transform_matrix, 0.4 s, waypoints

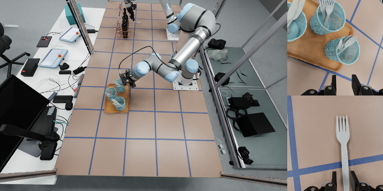R 575 -648 29, -34 6 -94, 17 99 0, 25. L 549 570 238, 35 -34 -88, 40 -79 46, 28. Camera 449 1137 1026, -3 -49 -87, -100 -1 4
right matrix: -0.926 0.169 -0.338 0.575 0.158 0.986 0.060 -0.648 0.343 0.002 -0.939 0.029; gripper: 0.025
left matrix: 0.850 0.398 0.346 0.549 0.509 -0.792 -0.339 0.570 0.139 0.464 -0.875 0.238; gripper: 0.028

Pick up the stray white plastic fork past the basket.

right matrix: -0.932 0.127 -0.339 0.577 0.119 0.992 0.045 -0.643 0.342 0.002 -0.940 0.020
left matrix: 0.850 0.397 0.347 0.549 0.508 -0.792 -0.338 0.570 0.140 0.464 -0.875 0.238
